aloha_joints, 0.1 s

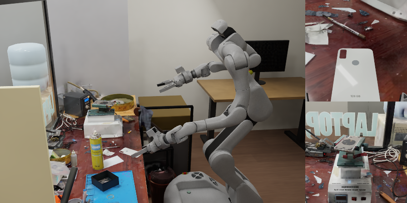R joints -129 4 9 -164 4 -17 7, 336 -263 319, 93 -1 -37, 0 -100 2, 119. L joints 65 4 -2 -97 19 20 -42, 512 96 25, 64 -50 -58, -62 -79 0, 108. Camera 603 1721 949, -10 -93 -34, -99 11 0
[1.134, 0.064, -0.028, -1.695, 0.324, 0.343, -0.725, 0.90, -2.243, 0.073, 0.150, -2.867, 0.071, -0.293, 0.119, 0.99]

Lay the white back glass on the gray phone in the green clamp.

[1.124, 0.049, -0.017, -1.669, 0.328, 0.322, -0.698, 0.84, -2.243, 0.073, 0.150, -2.867, 0.071, -0.293, 0.119, 0.99]
